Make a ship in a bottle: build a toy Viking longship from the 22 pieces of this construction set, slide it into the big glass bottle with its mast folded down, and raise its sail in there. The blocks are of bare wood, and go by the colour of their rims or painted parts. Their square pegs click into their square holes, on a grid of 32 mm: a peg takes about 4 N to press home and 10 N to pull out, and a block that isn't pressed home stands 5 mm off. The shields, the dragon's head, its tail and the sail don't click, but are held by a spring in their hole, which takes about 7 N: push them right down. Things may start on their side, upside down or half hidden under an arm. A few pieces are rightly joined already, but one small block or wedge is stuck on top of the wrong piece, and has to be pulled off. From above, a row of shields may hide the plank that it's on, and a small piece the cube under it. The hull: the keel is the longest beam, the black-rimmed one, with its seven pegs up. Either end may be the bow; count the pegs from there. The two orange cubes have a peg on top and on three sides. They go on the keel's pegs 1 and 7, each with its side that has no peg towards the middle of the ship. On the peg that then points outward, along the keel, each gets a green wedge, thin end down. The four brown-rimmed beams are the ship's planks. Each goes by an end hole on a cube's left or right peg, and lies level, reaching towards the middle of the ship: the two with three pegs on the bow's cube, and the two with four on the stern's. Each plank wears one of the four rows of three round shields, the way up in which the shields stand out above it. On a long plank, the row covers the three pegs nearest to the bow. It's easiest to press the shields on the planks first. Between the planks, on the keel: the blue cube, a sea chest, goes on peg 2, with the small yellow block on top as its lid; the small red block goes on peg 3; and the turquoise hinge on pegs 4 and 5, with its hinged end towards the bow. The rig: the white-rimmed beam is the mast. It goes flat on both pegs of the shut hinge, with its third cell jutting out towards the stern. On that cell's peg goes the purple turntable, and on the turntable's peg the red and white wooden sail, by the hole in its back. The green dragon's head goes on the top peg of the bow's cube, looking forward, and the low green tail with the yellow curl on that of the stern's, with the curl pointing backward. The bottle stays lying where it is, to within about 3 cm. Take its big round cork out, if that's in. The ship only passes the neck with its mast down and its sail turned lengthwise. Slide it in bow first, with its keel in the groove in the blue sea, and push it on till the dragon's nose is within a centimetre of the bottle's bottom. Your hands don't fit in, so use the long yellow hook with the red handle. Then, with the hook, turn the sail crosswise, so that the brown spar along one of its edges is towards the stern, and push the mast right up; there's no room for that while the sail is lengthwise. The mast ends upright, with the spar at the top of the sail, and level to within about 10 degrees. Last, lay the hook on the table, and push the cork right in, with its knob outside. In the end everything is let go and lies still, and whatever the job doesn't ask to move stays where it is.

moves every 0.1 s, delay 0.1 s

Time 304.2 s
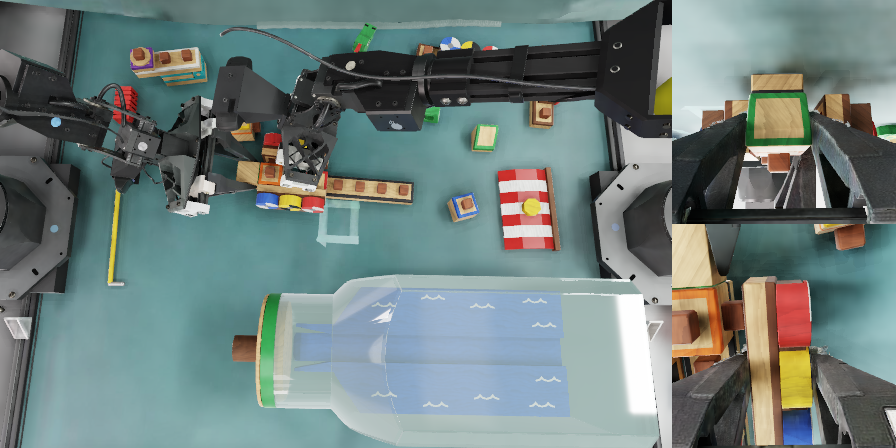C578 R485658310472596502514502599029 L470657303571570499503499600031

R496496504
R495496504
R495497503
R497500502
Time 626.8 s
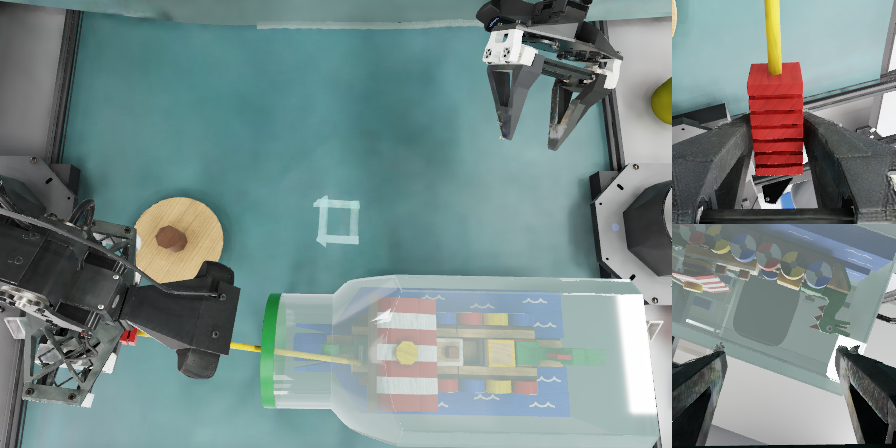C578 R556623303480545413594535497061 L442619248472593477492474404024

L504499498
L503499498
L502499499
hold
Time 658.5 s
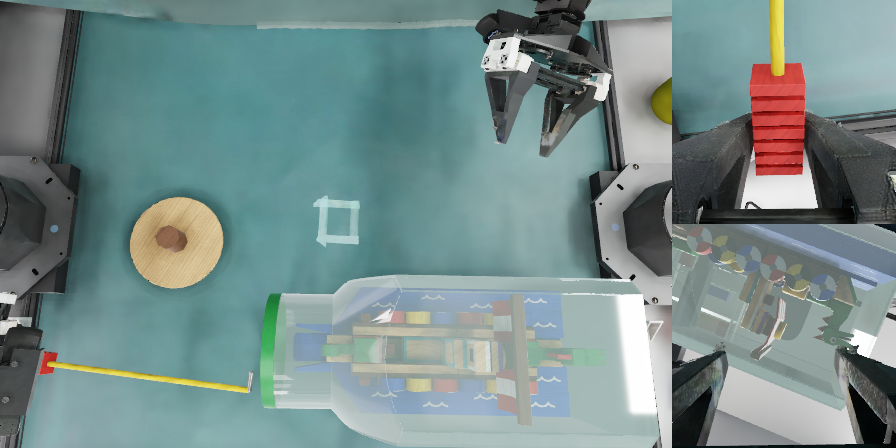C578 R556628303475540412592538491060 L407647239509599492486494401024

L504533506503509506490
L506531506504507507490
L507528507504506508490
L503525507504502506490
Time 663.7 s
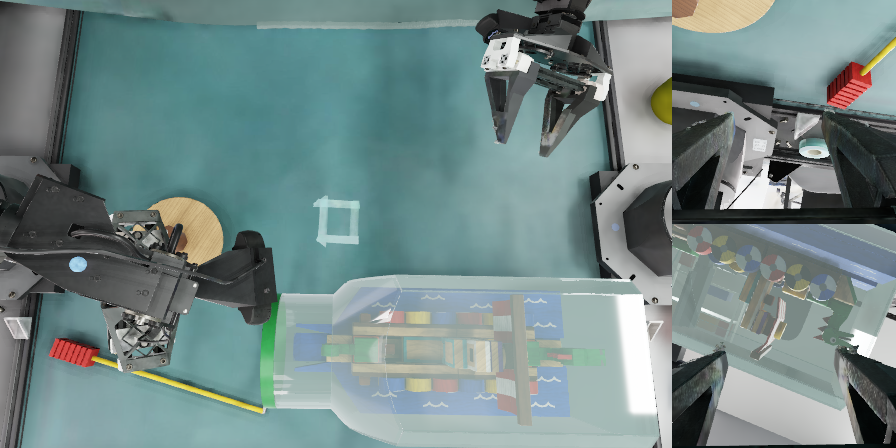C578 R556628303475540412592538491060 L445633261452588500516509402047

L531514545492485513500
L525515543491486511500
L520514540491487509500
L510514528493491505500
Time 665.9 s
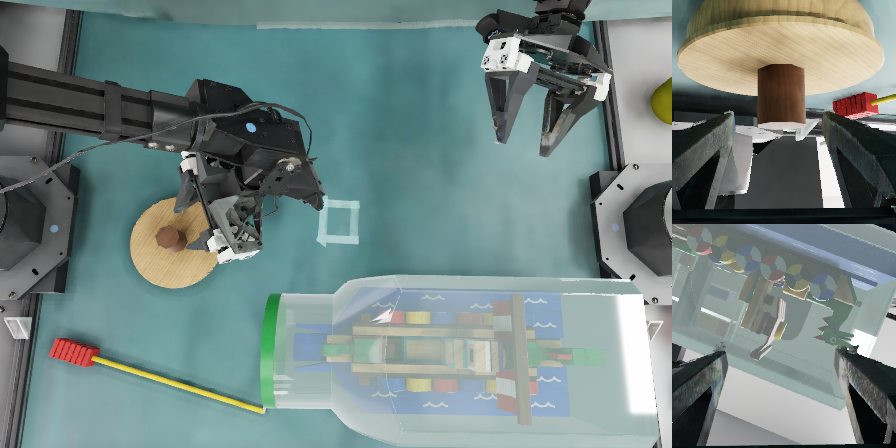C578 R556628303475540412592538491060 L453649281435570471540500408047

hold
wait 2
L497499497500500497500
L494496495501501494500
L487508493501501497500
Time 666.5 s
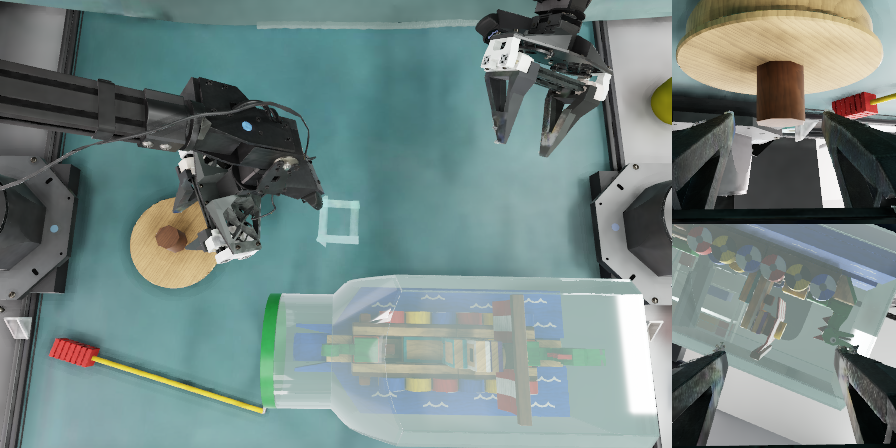C578 R556628303475540412592538491060 L452648281437572471540499408047

L482521492500500502500
L481524493499500503500
L483523494
L488517496
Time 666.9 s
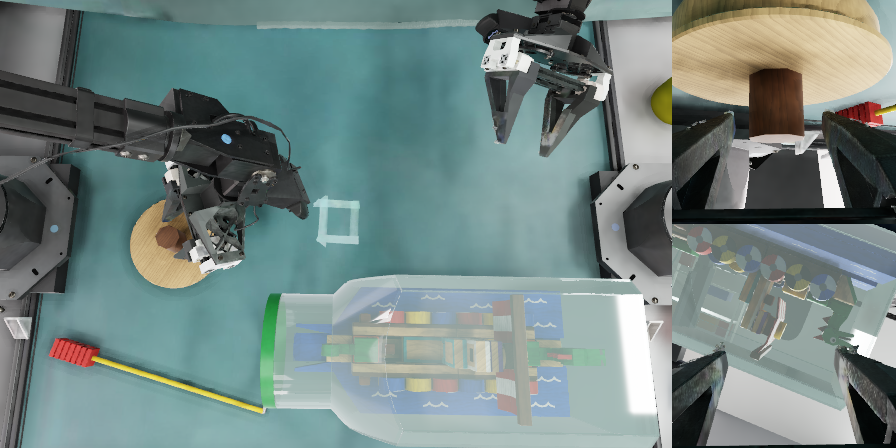C578 R556628303475540412592538491060 L447653278438573472540498408047

L492511498
L495507499
L496506500
L496506500
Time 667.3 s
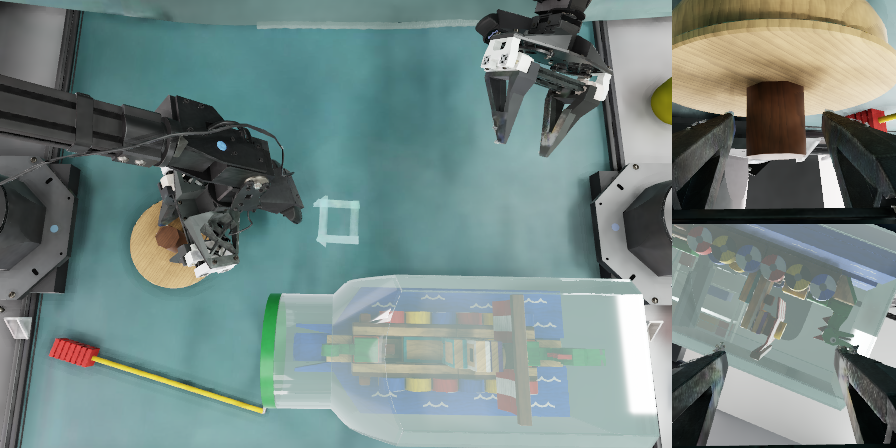C578 R556628303475540412592538491060 L446655278438573472540498408047

L497506500
L498504500
L498503500
L499501500500500501460
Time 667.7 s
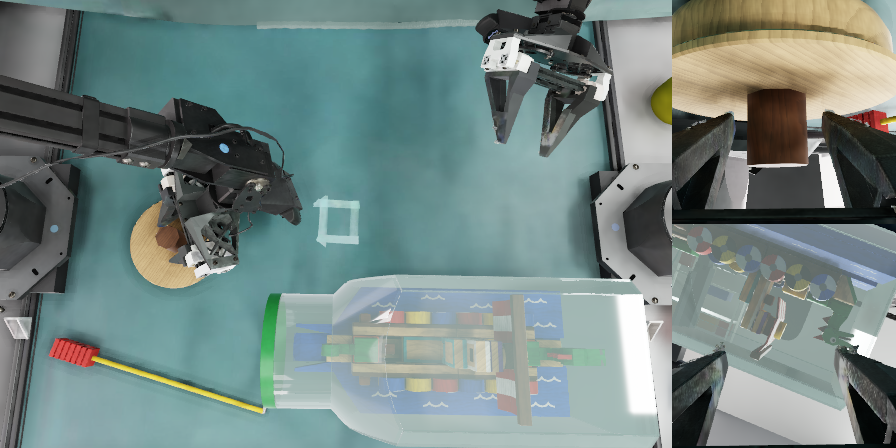C578 R556628303475540412592538491060 L445656278437572472540499408047

L499501500500500501460
L500501500501500501467
L500500500501500500472
L500500500500500500472
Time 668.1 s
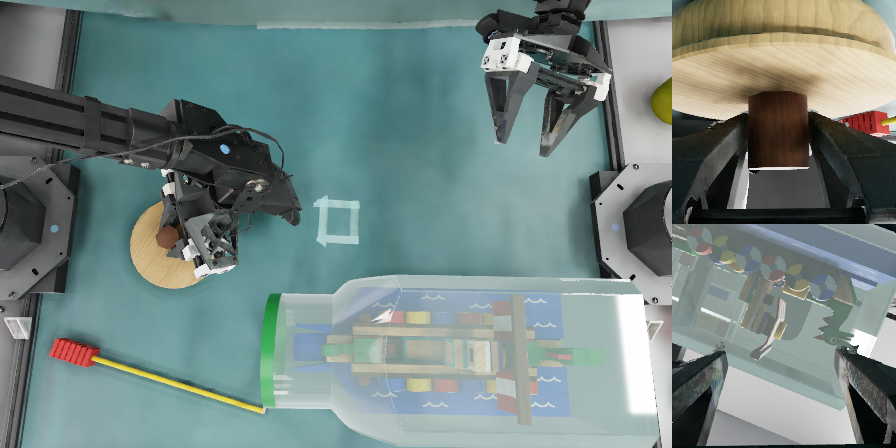C578 R556628303475540412592538491060 L445656278436572472539499408030

L500500500500500500472
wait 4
L500487500
L501474500
L503453500
L508437500500500497490
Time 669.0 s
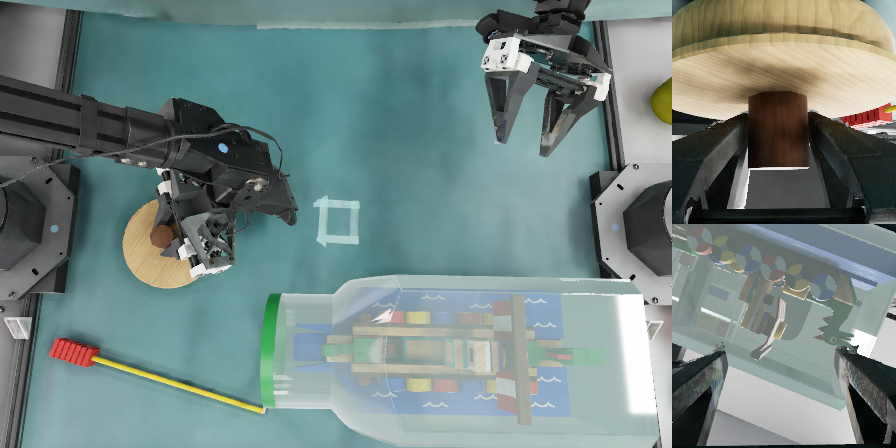C578 R556628303475540412592538491060 L443652277434569472539500408030

L507423500503501497490
L503415500505503497490
L496435499517510496490
L491459499529518495490
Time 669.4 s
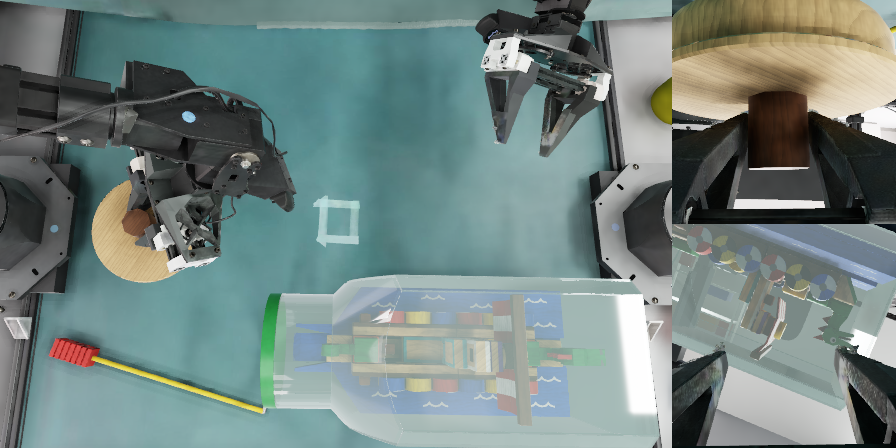C578 R556628303475540412592538491060 L443626278432571480536508407030

L495484500535523491490
L500497501535525488490
L506503503533525484490
L511502503532526481490
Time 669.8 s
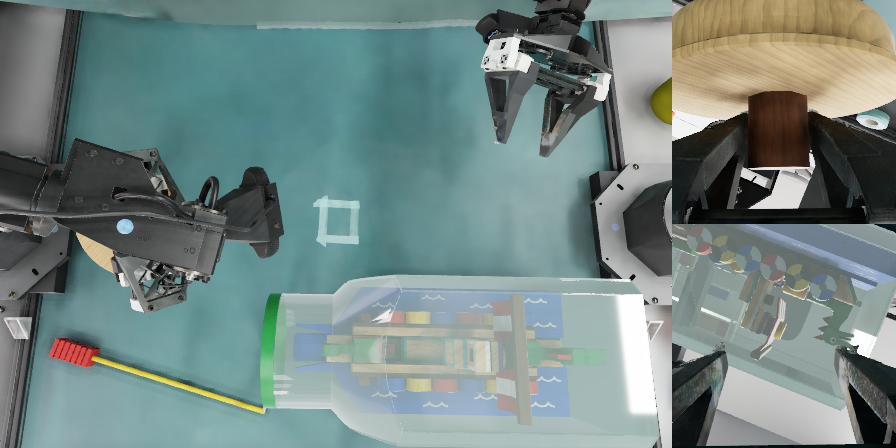C578 R556628303475540412592538491060 L442624276439575525514541410030

L518497499529529477490
L522494495527530475490
L527489487523532472490
L530486480520534470490
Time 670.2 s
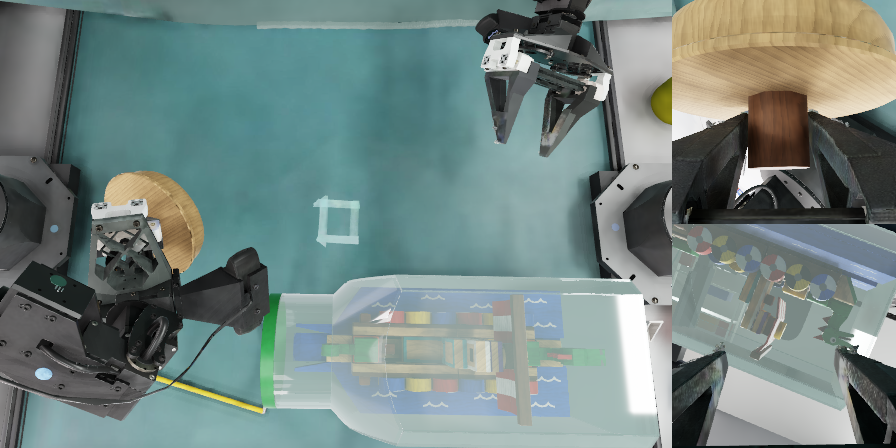C578 R556628303475540412592538491060 L448625273480568570497571430030

L530483470515535469490
L529481462512536469490
L527482451508538469490
L524485443506539469490
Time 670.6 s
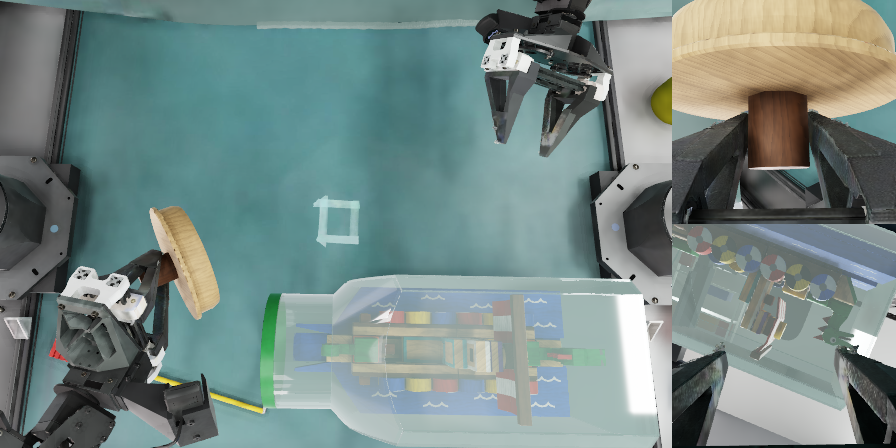C578 R556628303475540412592538491060 L455623262528556578496582443030

L517509444502534474490
L512533450501529480490
L513549471501517489490
L515553489501508496490
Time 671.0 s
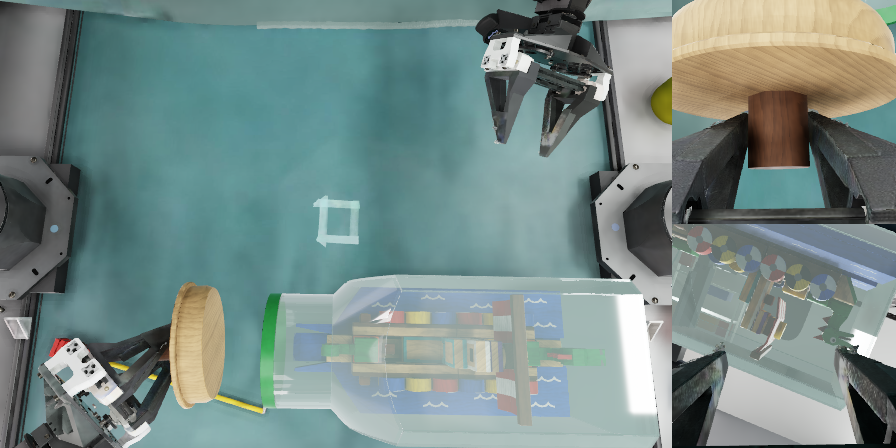C578 R556628303475540412592538491060 L459629243569540560498584446030

L524537500
L531522503
L525507502
L516499499498499497490
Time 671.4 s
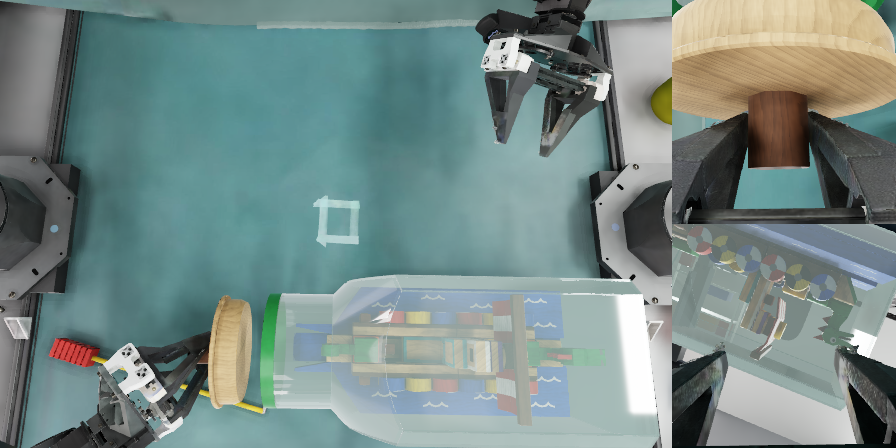C578 R556628303475540412592538491060 L465644243571539558496586448030

L509495497498500497490
L506494496498500497490
L506494497498500497490
L506494496498500497490
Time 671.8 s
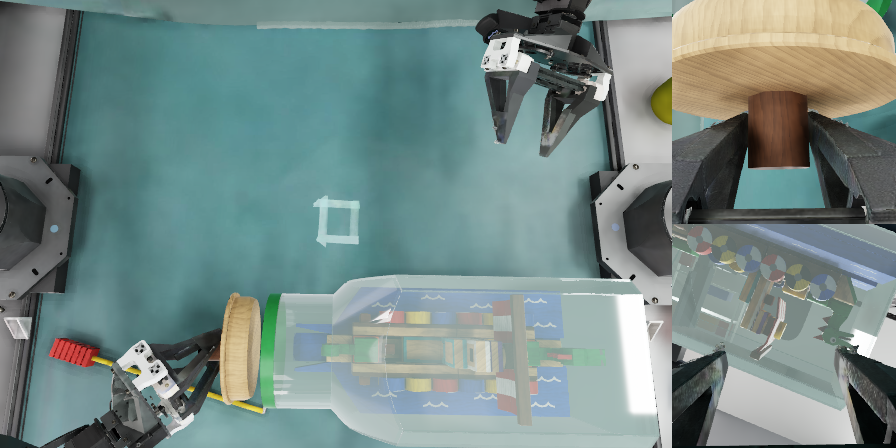C578 R556628303475540412592538491060 L466644243572539558496585448030

L504495498498500497490
L503496499
L502497500
L501498501
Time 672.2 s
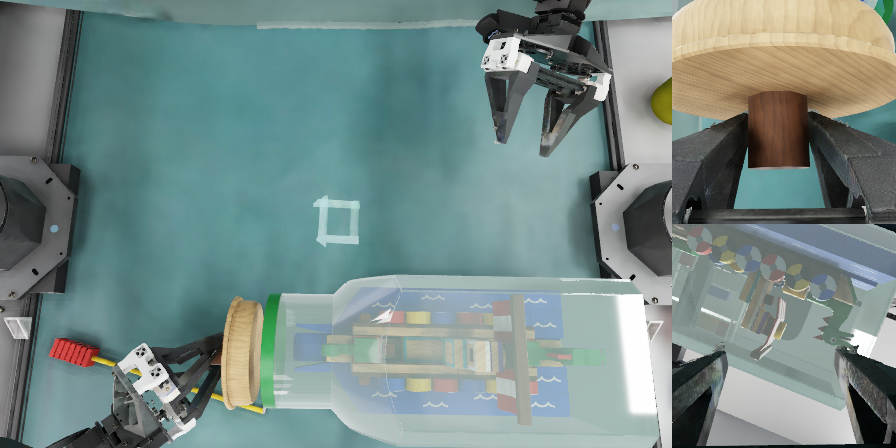C578 R556628303475540412592538491060 L467643242573538557497585447030

L501498501
hold
L500498500
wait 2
L503499501
L505499503
L505499503
L505499501
L505499500
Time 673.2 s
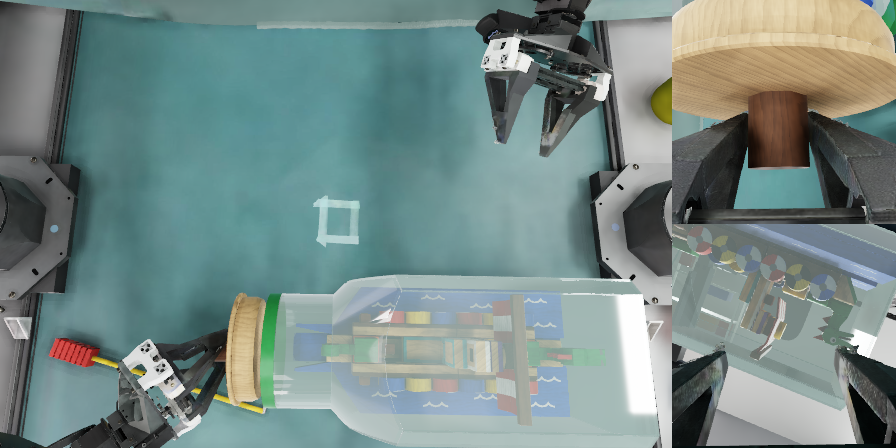C578 R556628303475540412592538491060 L469643243572538558498585447030

L505499499
L505500500
L505500499
L505500500
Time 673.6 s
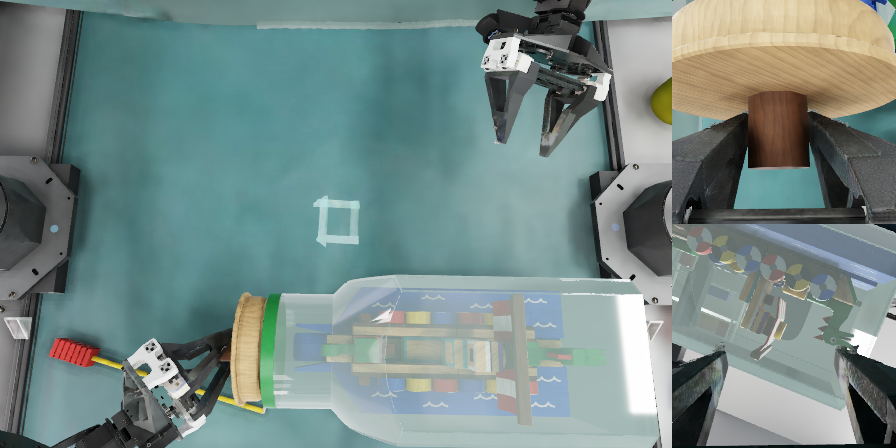C578 R556628303475540412592538491060 L470642243573538558499584446030

L505501500
L506501500
L507502498
L508502499
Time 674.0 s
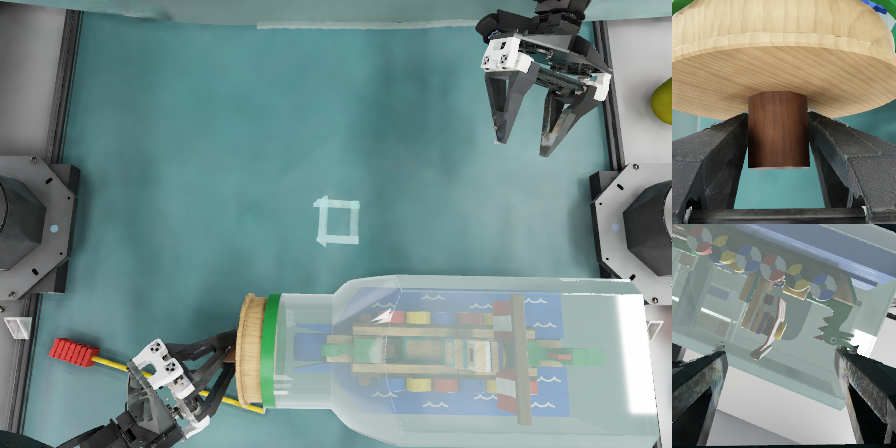C578 R556628303475540412592538491060 L472642243572539557499584445030

L510501499
L500500500500500500490
L500500500
hold
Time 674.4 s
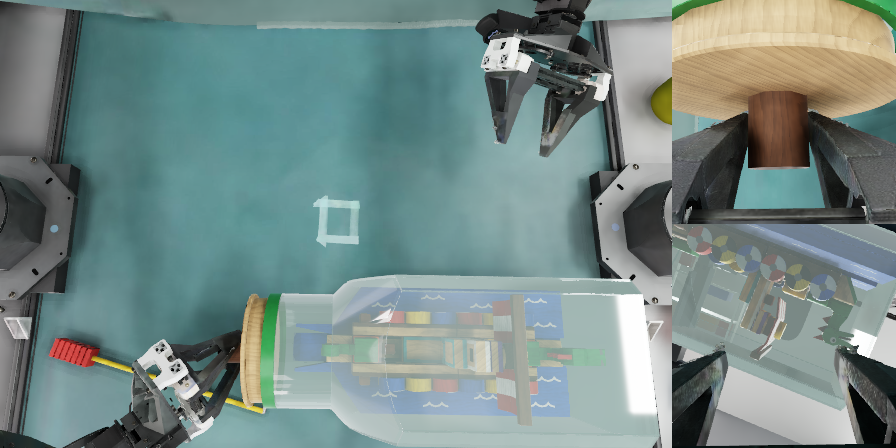C578 R556628303475540412592538491060 L472642243572539557499584445030

hold
L501501500502501500490
L501503499503501500490
L503503499503501500490
L504503500503501500490
L506503499
L507503499
L507503500
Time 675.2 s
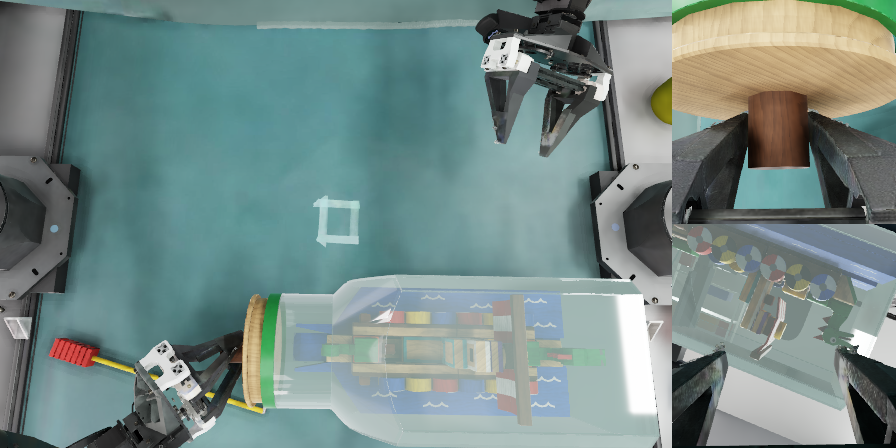C578 R556628303475540412592538491060 L473642243572538558499584446030

L507502500
L508502500
L507503499
L507502499
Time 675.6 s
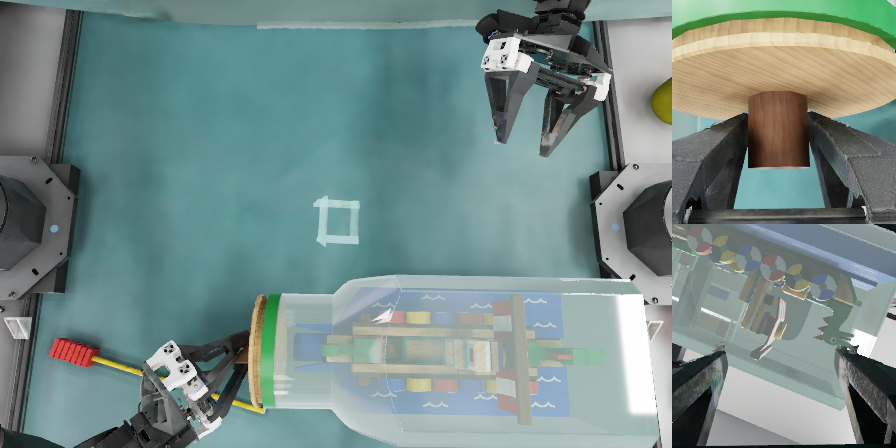C578 R556628303475540412592538491060 L475642243572538558499584446030

L507502499
L506503500
L506503500
L505502500
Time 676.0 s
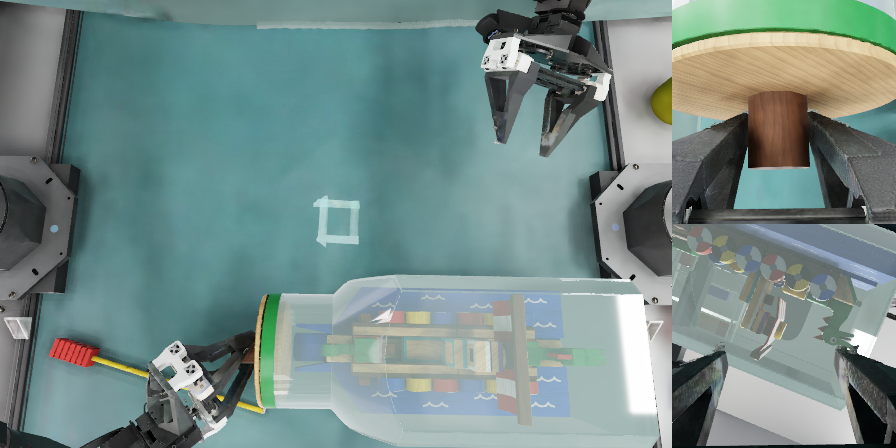C578 R556628303475540412592538491060 L476642243572538558499584446030

L506503499
L507503499
L507502500
L500500500500500500490
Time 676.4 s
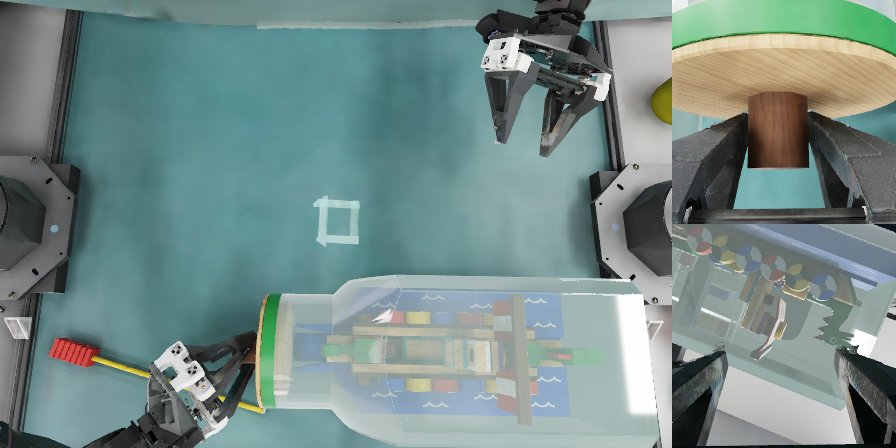C578 R556628303475540412592538491060 L477642243572538558499584446030

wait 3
L500500500500500500518
L501500500500500500518
L501500500500500500515
hold
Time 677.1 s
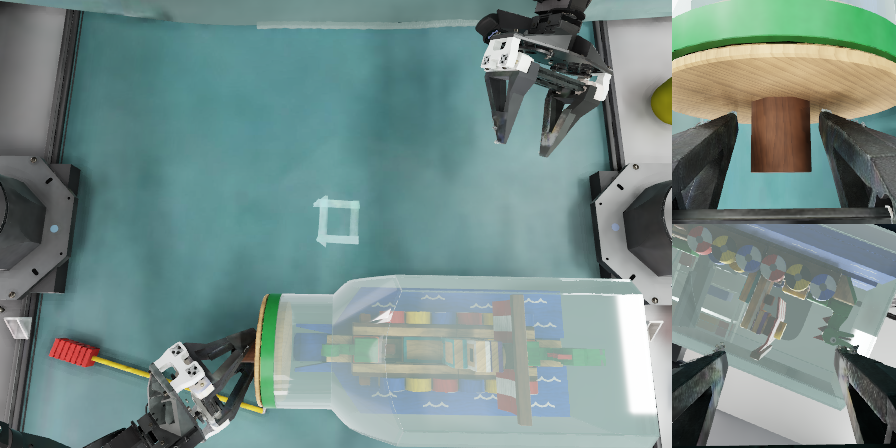C578 R556628303475540412592538491060 L477642242573537558499585447045

hold
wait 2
L491497492
L482492485
L475488478
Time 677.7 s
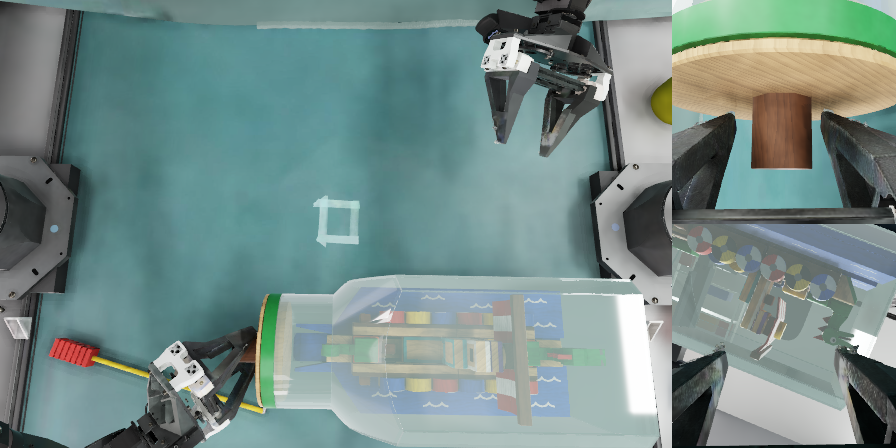C578 R556628303475540412592538491060 L476642242571538559500584446046

L472486473
L472486474
L473487476
L482491484
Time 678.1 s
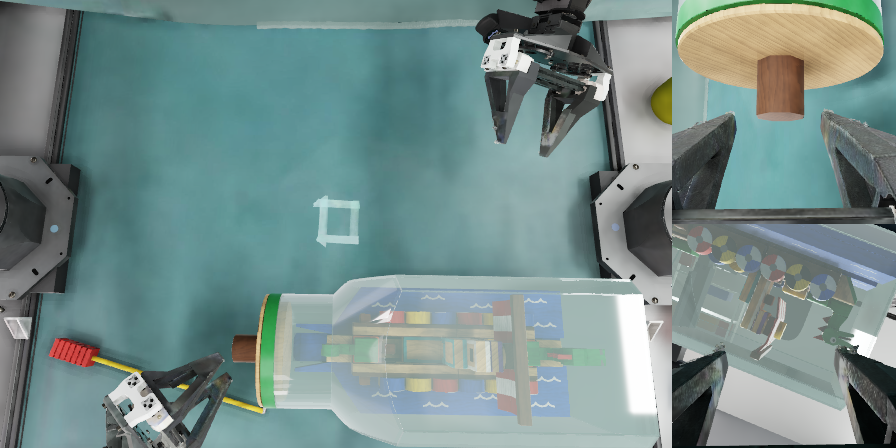C578 R556628303475540412592538491060 L467638235572537559500584446046

L491495491
L496498496
L498499498
L499499498
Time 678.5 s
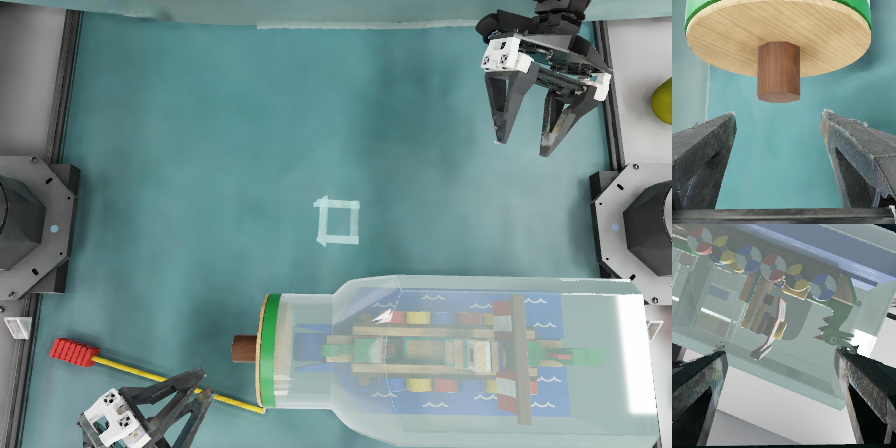C578 R556628303475540412592538491060 L464636232572538559500584446046

L499498499
L499499499
hold
hold
hold
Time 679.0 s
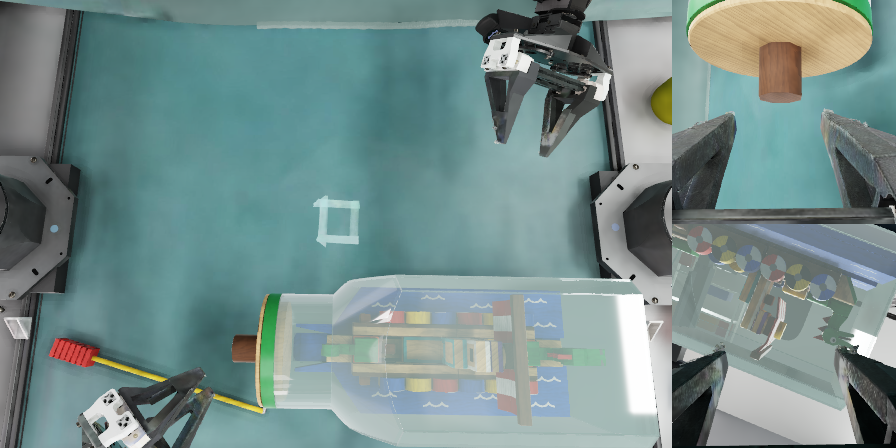C578 R556628303475540412592538491060 L464636232572538558500584446046

hold
hold
hold
hold
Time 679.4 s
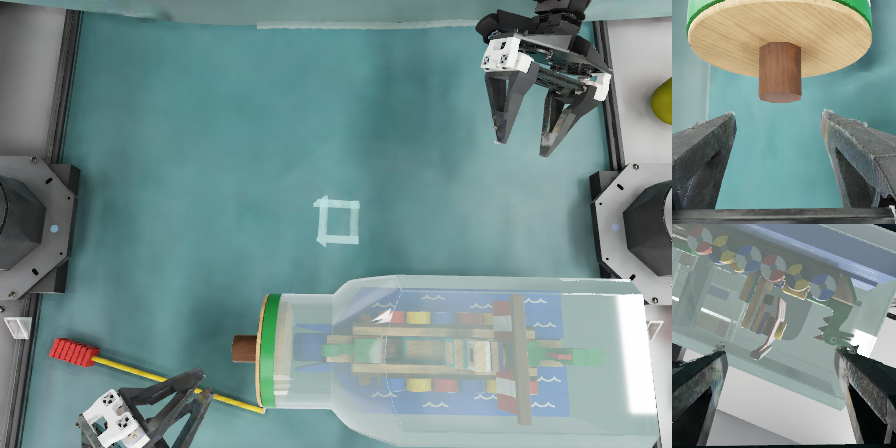C578 R556628303475540412592538491060 L463636232572538558500584446046

hold
hold
hold
hold
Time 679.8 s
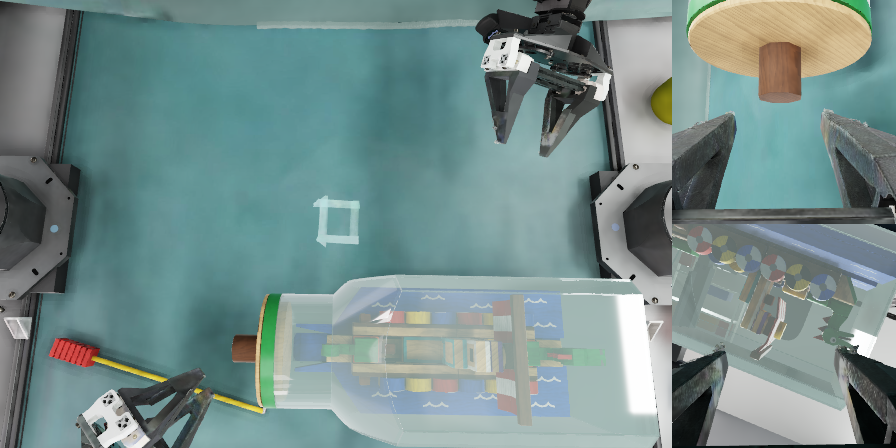C578 R556628303475540412592538491060 L463636232572538558500584446046

hold
hold
